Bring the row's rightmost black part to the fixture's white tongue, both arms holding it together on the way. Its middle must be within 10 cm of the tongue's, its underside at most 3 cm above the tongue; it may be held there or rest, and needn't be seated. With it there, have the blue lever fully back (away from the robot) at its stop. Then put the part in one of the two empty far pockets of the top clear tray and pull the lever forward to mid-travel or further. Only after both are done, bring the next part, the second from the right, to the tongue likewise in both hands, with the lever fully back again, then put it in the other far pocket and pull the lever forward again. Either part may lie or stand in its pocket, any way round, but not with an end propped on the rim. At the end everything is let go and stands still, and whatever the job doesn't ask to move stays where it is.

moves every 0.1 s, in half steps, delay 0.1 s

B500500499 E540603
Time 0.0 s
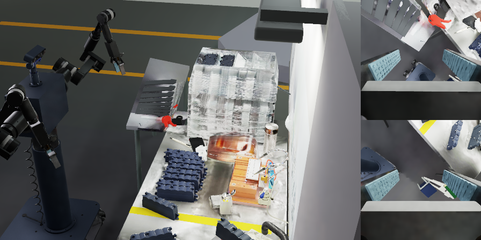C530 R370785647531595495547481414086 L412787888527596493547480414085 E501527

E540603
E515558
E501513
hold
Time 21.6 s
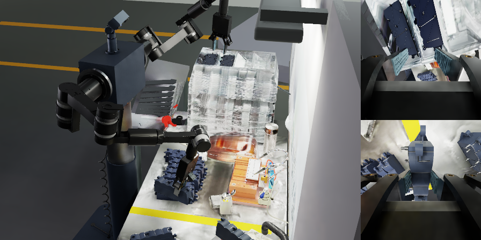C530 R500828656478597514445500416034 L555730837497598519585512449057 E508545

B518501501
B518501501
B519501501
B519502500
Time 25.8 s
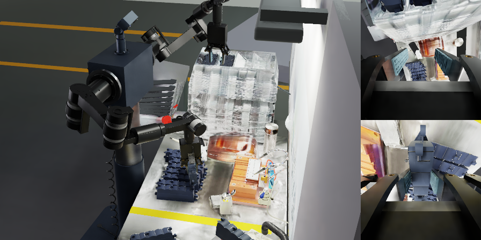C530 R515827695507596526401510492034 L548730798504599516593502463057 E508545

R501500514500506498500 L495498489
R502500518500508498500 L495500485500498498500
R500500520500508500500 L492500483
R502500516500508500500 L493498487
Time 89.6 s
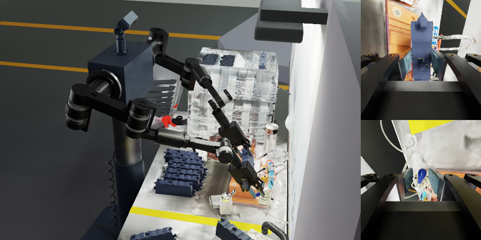C530 R591838661552585510419545537034 L584824720551585508586449490034 E508545

R519500492496500493500
R515500493496500493500
R513500493496500493500
R513500493497500495500
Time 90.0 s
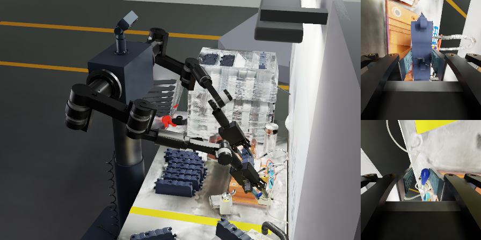C530 R595838660556582508421550536034 L584824720551585508586449490034 E508545

R513500493497500495500
R511500493499500494500
R509500496499500494500
R507500496
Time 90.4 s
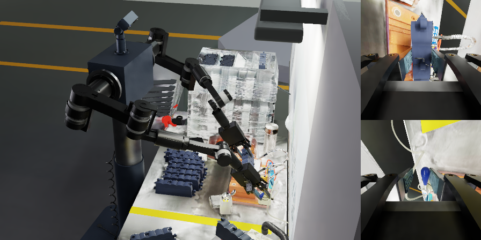C530 R598838659560580507424554535034 L584824720551585508586449490034 E508545

R505500495498500498500
R506498499499500496500
R508498498499500496500
R506500499497500497500
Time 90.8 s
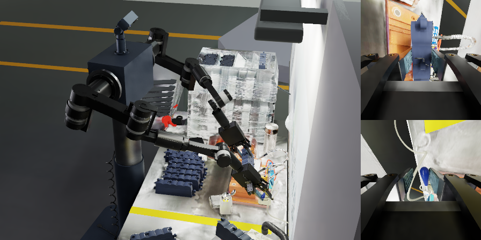C530 R599838658562578506425557535034 L584824720551585508586449490034 E508545

R505500497
R506500499499500496500
R506498499
R503500497498500498500
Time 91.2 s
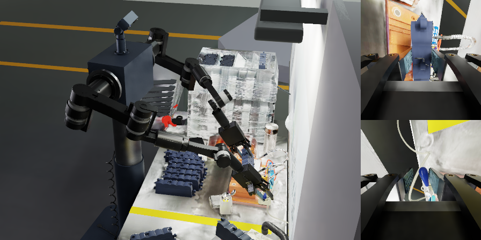C530 R600838658564577505427559534034 L584824720551585508586449490034 E508545

R503500497
R503500497499500496500
R504500499
R504500499500500498500
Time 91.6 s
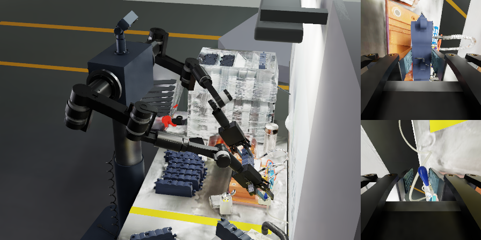C530 R601838658565575504428561533034 L584824720551585508586449490034 E508545

R505498497499500496500
R506498499
R506498499498500498500
hold
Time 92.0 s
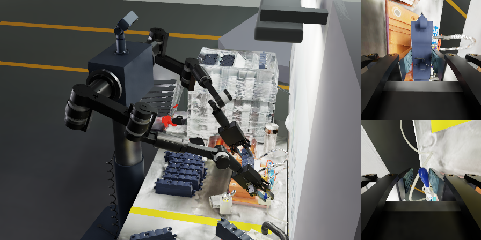C530 R602838657567574504429562533034 L584824720551585508586449490034 E508545

hold
hold
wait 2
L506484507
L521438528506502501500
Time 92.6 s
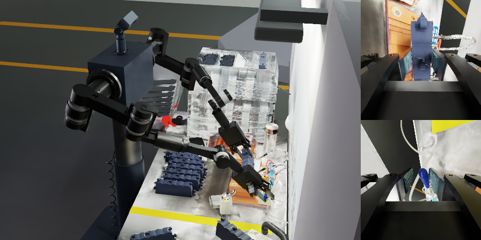C530 R602838657567575503429562532034 L584824720551586508586450490034 E508545

L531380555515504505500
L527330576519506510500
L509298588520510514500
L484290592518514516500
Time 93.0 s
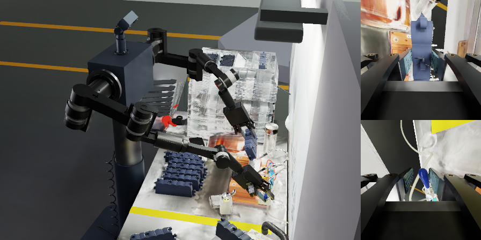C530 R602838657567575503429562532034 L588796733547587516588456480034 E508545

L458296589515518519500
L445316584512518518500
L447362567509516512500
L466414538504512507500
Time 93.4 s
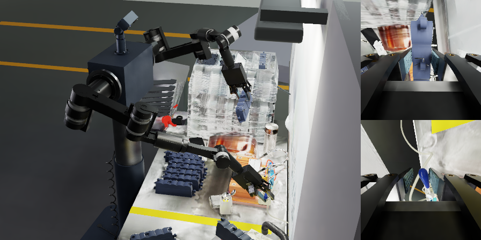C530 R602838657567575503429562532034 L579756751538590521589471464034 E508545

L485470516
L497494503
hold
hold
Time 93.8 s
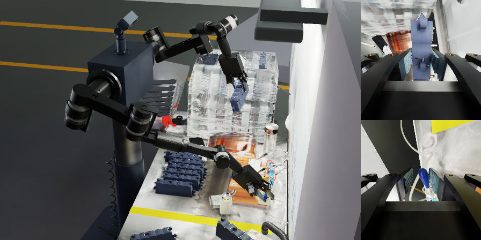C530 R602838657567575503429562532034 L576749755536591521588474460034 E508545

hold
L511492514
L539474557500496502500
L570452611501490504500
L588438665499486506500
L588432710498482511500
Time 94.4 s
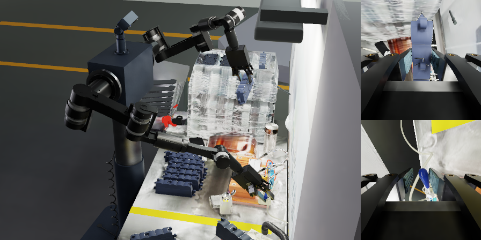C530 R602838657567574503429562533034 L586742771533592522590477462034 E508545

L571440742495482515500
L542456749491484516500
L515472751488484519500
L492490727486486520500
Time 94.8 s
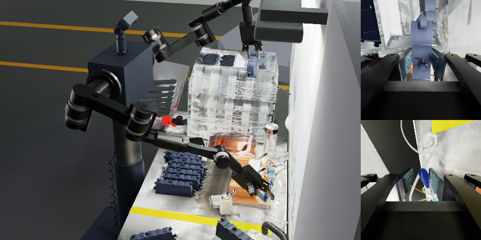C530 R602838657567574503429562533034 L599730821520596521595486472034 E508545

L475504690485488516500
L470510640486492511500
L478508583492496508500
L491504531
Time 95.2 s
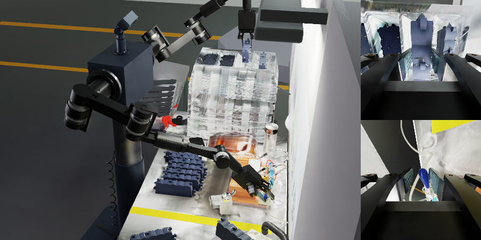C530 R602838657567575503429562532034 L594731857508599513598495480034 E508545

L497500505
L500500500
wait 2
L500512500
L500524502
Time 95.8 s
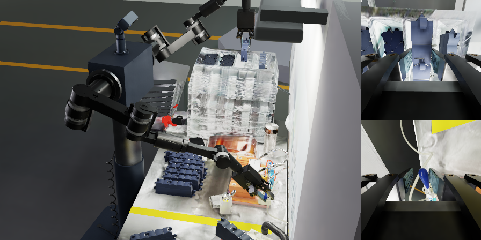C530 R602838657567575503429562532034 L593731859507599513598495480034 E508545

L498528502500500502500
L498526502501502504500
L500528500
L500530500
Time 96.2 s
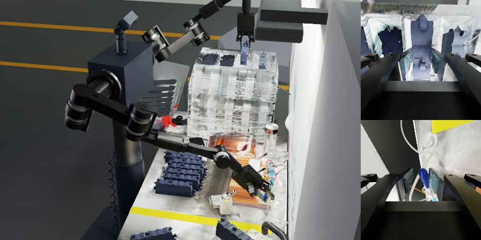C530 R602838657567575503429562532034 L593737859506599513598497479034 E508545

L500528500501500504500
L500528502
L500528500
L500528498500502502500
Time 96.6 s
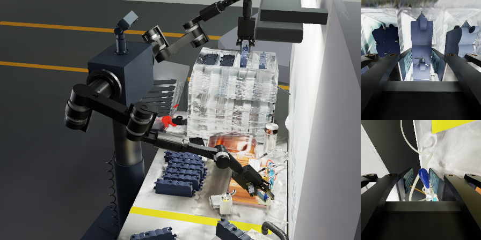C530 R602838657567575503429562532034 L593743859504599514598499479034 E508545

L500528500
L502526500500502502500
L500516502500500502517
L500504502500500502517
